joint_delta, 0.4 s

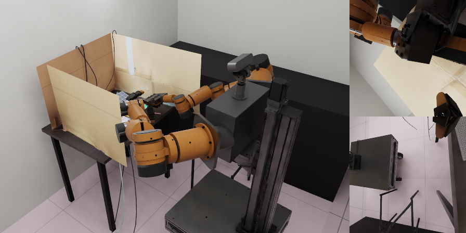R joints 160 -102 10 34 -1 -68 -85, 716 -86 34, -26 21 -94, -71 63 33, 150, tips -94 -45 167, -184 -206 115, -161 -230 108, -37 -90 43, -19 -109 35. L joints -153 -97 -93 23 1 -34 68, 784 -75 158, 4 -94 33, 11 -33 -94, 151, tips -95 47 167, -184 208 114, -160 229 104, -37 91 41, -18 109 35. Torso joints 407. Base. Camera -552 1195 1267, 53 -64 -56, -77 -64 0

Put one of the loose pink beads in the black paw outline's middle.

Rt500500500i500500500m500500500r500500500l500500500 Lt500499500i500500500m500500501r500500500l500500500 B485487520
